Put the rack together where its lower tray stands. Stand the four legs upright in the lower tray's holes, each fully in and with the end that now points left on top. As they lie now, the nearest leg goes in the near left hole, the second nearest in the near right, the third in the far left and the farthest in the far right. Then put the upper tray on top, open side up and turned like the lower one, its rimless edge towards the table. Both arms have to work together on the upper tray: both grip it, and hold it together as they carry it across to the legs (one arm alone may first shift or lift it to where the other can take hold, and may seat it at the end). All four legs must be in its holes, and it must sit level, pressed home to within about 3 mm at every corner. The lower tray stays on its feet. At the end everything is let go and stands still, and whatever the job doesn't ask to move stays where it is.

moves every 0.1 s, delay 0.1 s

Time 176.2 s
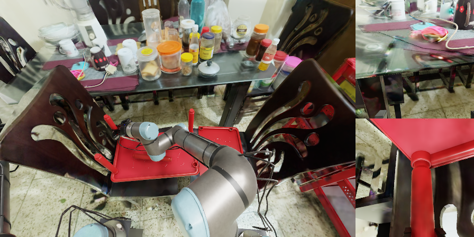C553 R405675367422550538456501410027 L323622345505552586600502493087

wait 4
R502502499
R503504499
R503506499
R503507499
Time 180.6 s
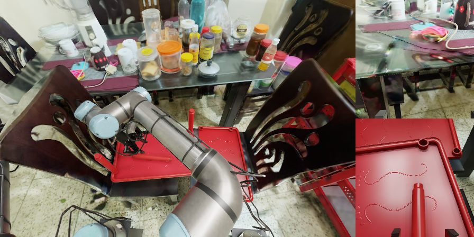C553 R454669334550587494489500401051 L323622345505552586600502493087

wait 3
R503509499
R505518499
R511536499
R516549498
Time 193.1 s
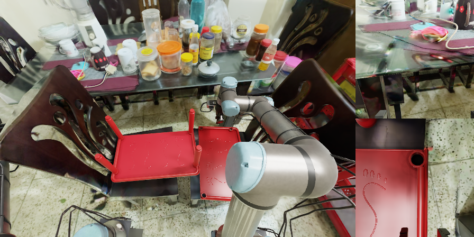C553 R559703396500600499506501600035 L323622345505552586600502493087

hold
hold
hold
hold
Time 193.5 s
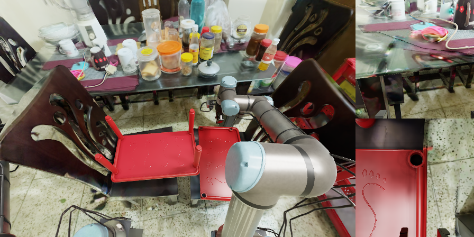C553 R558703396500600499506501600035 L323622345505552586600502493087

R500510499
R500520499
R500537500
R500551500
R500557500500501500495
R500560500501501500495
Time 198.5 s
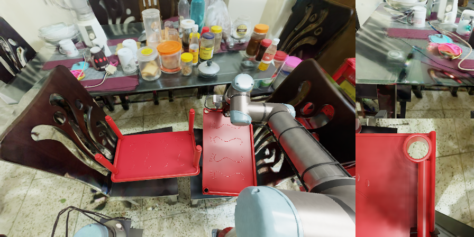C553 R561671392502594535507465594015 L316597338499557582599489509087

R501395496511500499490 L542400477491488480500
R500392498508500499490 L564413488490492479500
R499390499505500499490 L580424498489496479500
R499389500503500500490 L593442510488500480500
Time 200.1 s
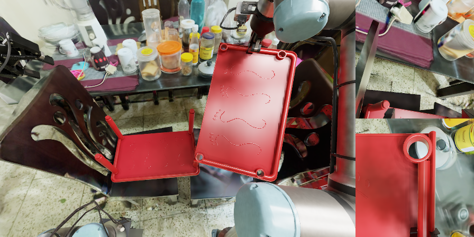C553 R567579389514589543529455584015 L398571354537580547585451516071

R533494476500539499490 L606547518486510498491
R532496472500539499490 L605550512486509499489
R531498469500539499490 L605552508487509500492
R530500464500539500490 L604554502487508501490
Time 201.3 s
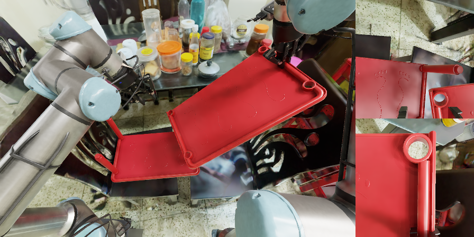C553 R587579362543589514585455526015 L471610354540591513590458515045

R507502484499511500490 L557550474493501505495
R504501491499506500490 L539535481496501504500
R503501495499503500490 L524522488497500503500
R502500498 L513513493
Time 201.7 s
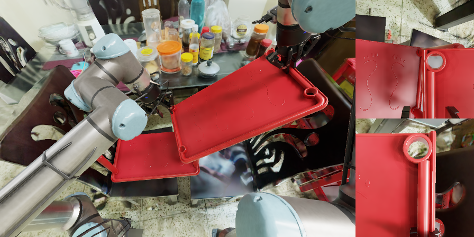C553 R589580358544589508588455516015 L485622347536593507592463516040

L506507497
L503504499
L502502500
hold
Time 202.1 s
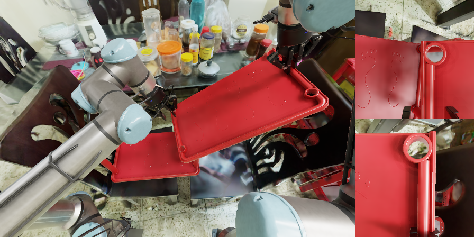C553 R589579357544589508588455516015 L487624346535593506592464517039

hold
hold
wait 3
L504505501501500500493
L508511503501501501493
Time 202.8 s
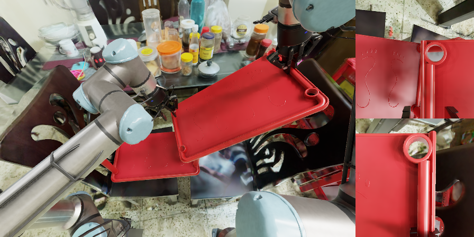C553 R589580357544589507588455516015 L488624346535594506592465517039

L511518504501501502490
L513523504500501502490
L513524504500500502493
L512523503
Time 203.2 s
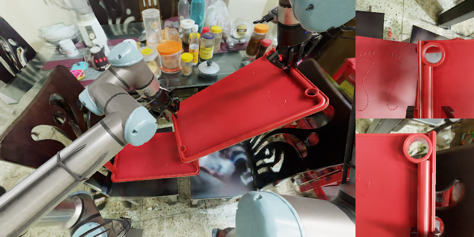C553 R589579357544589508588455516015 L490628347534594507592465516031

L509517502500500501478
L506512501500500501479
L504508500500500500470
L502505500500500500470
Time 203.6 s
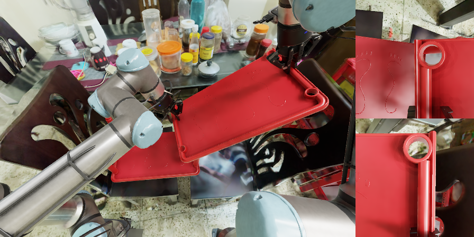C553 R589580357544589508588455516015 L492632348533594507593466516025

L502504500500500500478
L502501499500500500485
L502501499500500500485
L502501499500500500485
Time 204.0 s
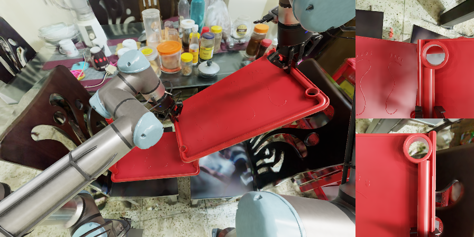C553 R590579357545589508588455516015 L492633348533594507593467516015

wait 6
R492506499500500502490 L492501499500501501490
R486511498500500503490 L483501499499501502490
R474521497499501505490 L467502499499502505490
R464529497499501508490 L453502499499502507490
R454538496499502510490 L440503499499502509490
R447544495498502511490 L430503499499502510490
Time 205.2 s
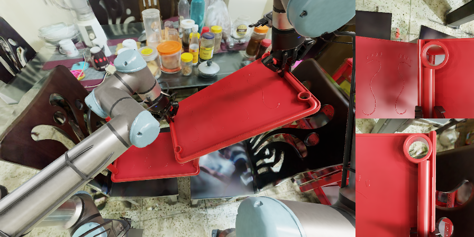C553 R585583357542591507589458515015 L486634348529596506594471516015

R441548494498502512490 L424503499498503511490
R438551494498502513490 L421503498498503512490
R436552493498502513490 L420503498498503512490
R434553493498502514490 L420503498498503513490
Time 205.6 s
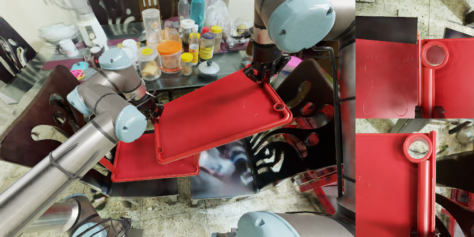C553 R572594356533594505593467514015 L468635348520598504597480514015

R433553493498503514490 L421503499498503513490
R433554493498503514490 L421503499498503513490
R432554492498503514490 L422503499498503512490
R431555492498502514490 L423503499498503512490
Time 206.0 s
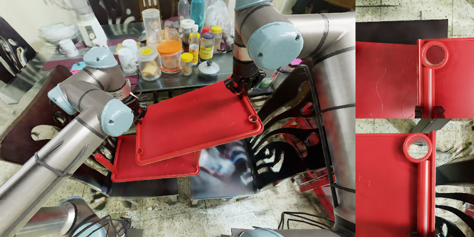C553 R556607354522597503597477512015 L449636348509600502599491512015

R431555492498502514490 L424503500498502512490
R430555492498502513490 L424503500498502512490
R429555492498502513490 L425503500498502512490
R429555491497502513490 L426503500498503512490
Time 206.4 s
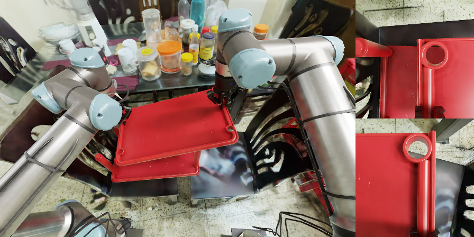C553 R540620353512599502599488511015 L430637348498600500599502511015

R432552492498502513490 L431503500499503512490
R436549492498502512490 L437503500499503511490
R447543494498502510490 L449506499499502509490
R458537495499502508490 L460508499499502507490
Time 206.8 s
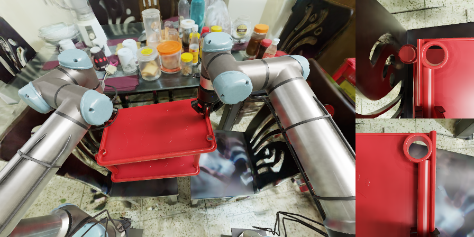C553 R525633351502600500600498509015 L413638349488599499599512509015

R471526496499501506490 L474507499499501504490
R481517498499501504490 L485506499
R489510499 L493503499
R493505500 L497502499
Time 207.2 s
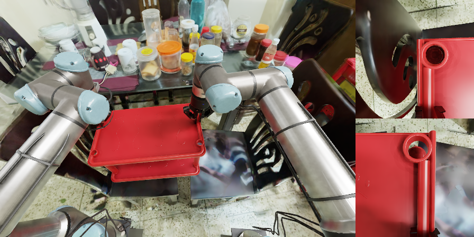C553 R517639350496600499600504508015 L405640349483599499598517507015

R496503500
R497502500
R497501500
R497501500
R497501500
R498504500498500501490 L502501499498500500490
R499507500497500501490 L503502499497500501490
R499509500496500501490 L503504499496500501490
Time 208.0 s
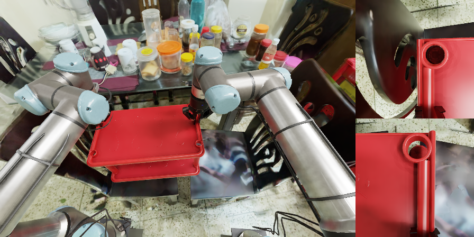C553 R516640350496600499600504507015 L405640349483598498598518507015

R500510500497500501490 L504506500497500500490
R500511500 L503508500
R499511500 L503509500
R499511500 L503510500
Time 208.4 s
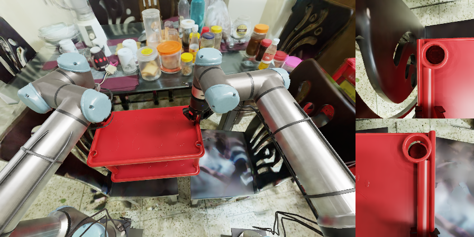C553 R517643350495600496600505507015 L405641349482598496598518507015

R498511500 L502511500
R498511500 L502511500
R498511500 L502511499
R498511500 L502512499
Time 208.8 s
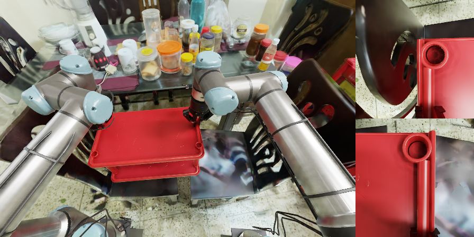C553 R517645350495600496600505507015 L405643349482598495598518507015

R498511500 L502512499
R498508500 L502509499
R498505500 L502506499
R498503500 L502504499
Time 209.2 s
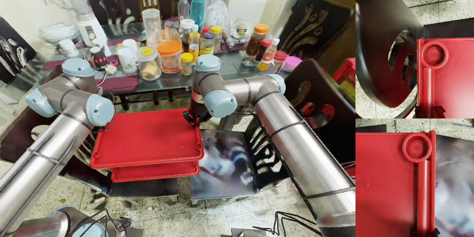C553 R517648350495600496600505507015 L405646349482598496598518507015

R498502500 L502503499
R498501500 L502502499
R498501500 L502502499
R498501500 L502502499
R498501500 L502502499
R498500500500499501519 L502501499499500500514
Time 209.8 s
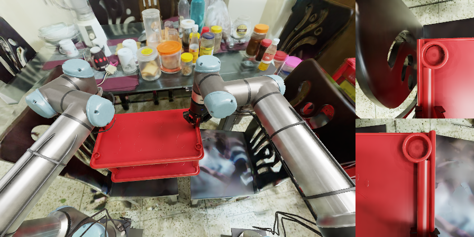C553 R517648350495600496600505507015 L405646349482598496598518507015

R498499500499499501519 L502500499499500500513
R498498500499499501519 L502499499499500500513
R498497500499500501519 L502498499499500500513
R500487501500500500513 L503489499500500500512
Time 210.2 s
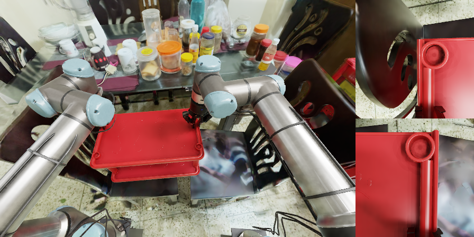C553 R516648350495600496600506508027 L405646349482598495598518507022

R501478501 L503478500
R502460502 L505460501
R502445502 L506445501
R503442502 L506442501
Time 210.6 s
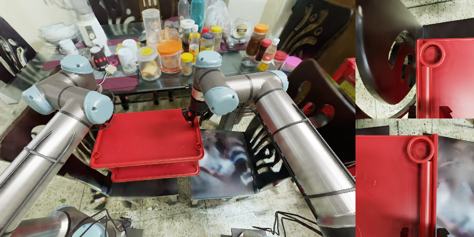C553 R516643350494600496600506508034 L406641349482598495598518507028

R503443502 L506443501
R502458502 L504459501
R502473501 L503473500
R501485501 L501485500
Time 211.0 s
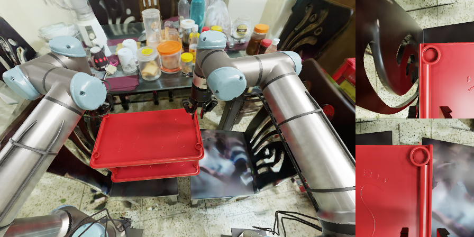C553 R516630350494600496600506508034 L408628349482598496598518507027

R501493501 L501493500
R501497501 L500497500
hold
hold
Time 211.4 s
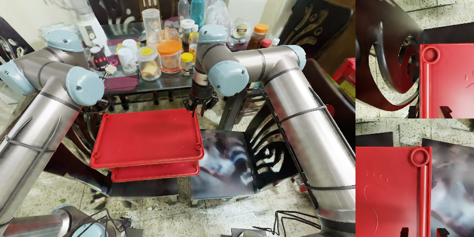C553 R516627350494600496600506508034 L408626349482598496598518507027

hold
hold
hold
hold
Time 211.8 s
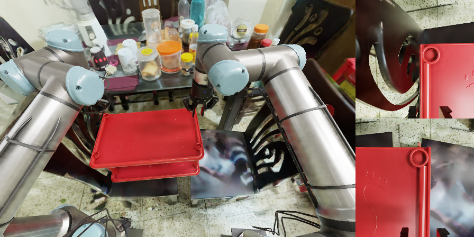C553 R517627350495600496600506508034 L408626349482598496598518507027

hold
hold
hold
hold
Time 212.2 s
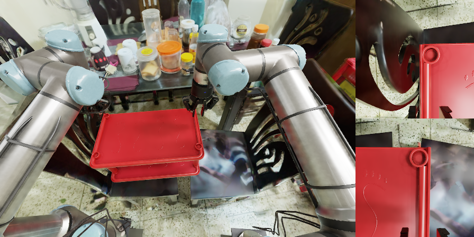C553 R517627350495600496600506508034 L408626349482598496598518507027

hold
hold
hold
hold
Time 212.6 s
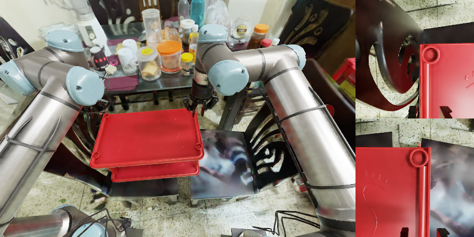C553 R517627350495600496600506508034 L408626349482598496598518507027

hold
hold
hold
hold
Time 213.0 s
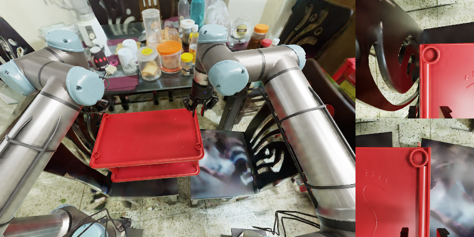C553 R517627350495600496600506508034 L408626349482598496598518507027

done
